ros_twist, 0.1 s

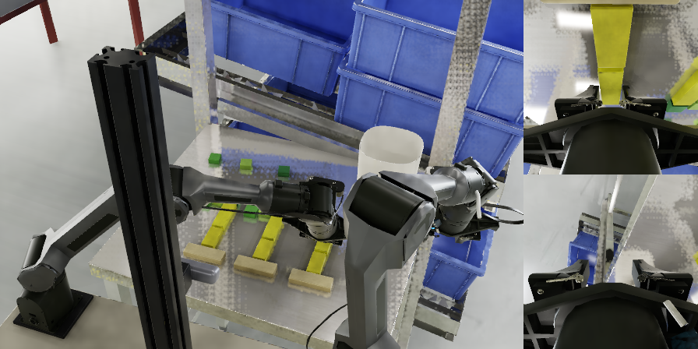R 312 -375 106, 41 9 -91, -22 98 0, 53. L 324 -151 20, 53 1 -85, -2 100 0, 31. Camera -555 -334 887, 74 27 -62, 34 -94 -1

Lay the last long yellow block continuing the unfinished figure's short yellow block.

right_twist: {linear: {x: 0.000, y: 0.000, z: 0.000}, angular: {x: 0.00, y: 0.00, z: 0.00}}
right_gripper: {position: 0.054}
left_twist: {linear: {x: 0.001, y: -0.001, z: 0.109}, angular: {x: -0.17, y: -0.06, z: 0.00}}
left_gripper: {position: 0.042}
